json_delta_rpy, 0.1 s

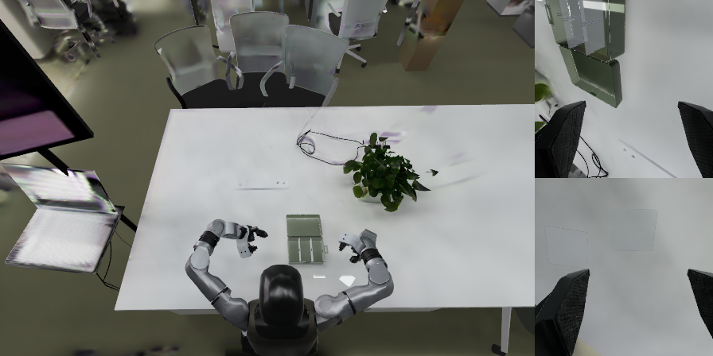R 248 -323 91, -2 -1 -100, 85 -53 -1, 68. L 298 78 157, 12 -60 -79, 0 79 -61, 66. Camera -89 29 1192, 55 1 -83, 0 -100 -2

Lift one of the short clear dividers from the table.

{"right": {"position": {"x": 0.3, "y": 0.1, "z": -6.9}, "rotation": {"roll": 0.4, "pitch": 0.1, "yaw": -0.8}, "grip": 0.83}}
